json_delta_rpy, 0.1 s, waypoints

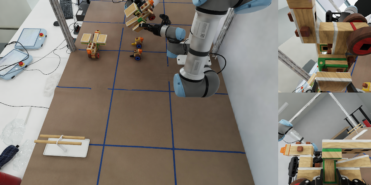R 432 -91 284, -14 99 -6, 77 7 -64, 31. L 407 13 249, 80 -56 -22, -54 -49 -69, 63. Camera 385 1124 1007, 2 -57 -82, -100 -4 0

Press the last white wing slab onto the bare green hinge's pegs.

{"right": {"position": {"x": -0.4, "y": 0.1, "z": 0.0}, "rotation": {"roll": 0.2, "pitch": 0.3, "yaw": 0.0}, "grip": 0.00}, "left": {"position": {"x": 3.6, "y": -5.6, "z": 3.2}, "rotation": {"roll": -0.1, "pitch": -0.2, "yaw": -0.1}, "grip": 0.27}}
